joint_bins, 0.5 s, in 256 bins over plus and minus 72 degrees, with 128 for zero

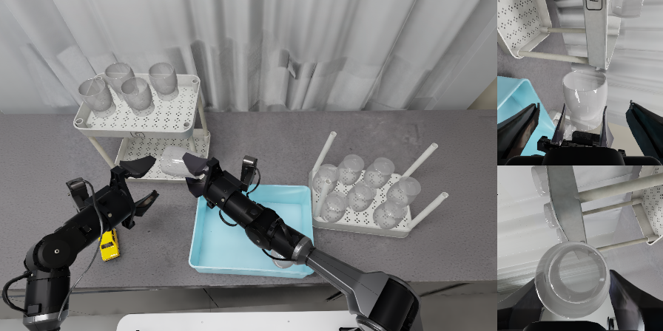R joints 52 96 -78 10 -14 93, 356 125 266, 66 75 -4, -18 10 -98, 63. L joints 8 59 -67 -48 49 -44, 316 198 288, 81 -47 -36, 34 -13 93, 93. Camera 1 -8 852, 52 -1 -85, -2 -100 0

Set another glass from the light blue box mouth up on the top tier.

128 128 128 128 128 128 132 118 136 127 128 114 126 241
